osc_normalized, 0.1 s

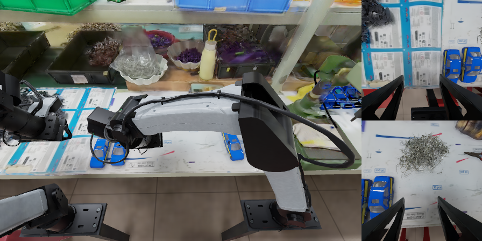R 224 88 79, 54 -4 -84, 3 -100 6, 65. L 217 371 104, 33 -2 -94, 0 -100 2, 69. Camera -92 -7 552, 63 -3 -77, -2 -100 2

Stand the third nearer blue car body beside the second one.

[0.005, -0.086, -0.002, 0.003, 0.021, 0.012, -0.34, 0.000, 0.000, 0.000, 0.000, 0.000, 0.000, -0.43]
